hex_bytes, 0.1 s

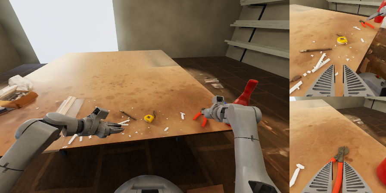R 424 543 618, 17 64 75, 97 1 -22, 31. L -141 526 470, 54 64 54, 71 0 -71, 25. Base. Camera 598, 0 55 84, 100 0 0

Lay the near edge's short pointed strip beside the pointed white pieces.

87F82076784981B7BBBB0800800800800800800CA9800800800
